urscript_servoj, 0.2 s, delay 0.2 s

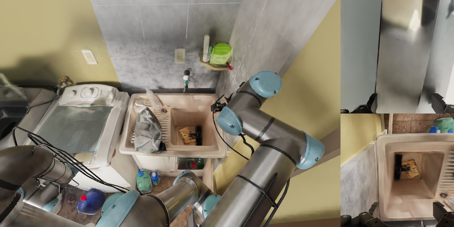R joints 45 -126 111 -95 -69 -41, 379 -265 854, 46 3 -89, 0 100 4, 88. L joints 157 -59 129 -197 -129 -50, 251 710 512, 77 19 -61, -60 -14 -79, 87. Camera -75 -32 1354, 66 4 -75, 4 -100 -2
servoj([0.7919, -2.1919, 1.9401, -1.6552, -1.2128, -0.7082]) # right
rq_move(0) # right
servoj([2.7394, -1.0359, 2.2524, -3.4434, -2.2537, -0.8803]) # left
rq_move(1) # left

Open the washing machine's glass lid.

servoj([2.7306, -1.0318, 2.2503, -3.4502, -2.2486, -0.8890]) # left
rq_move(0) # left
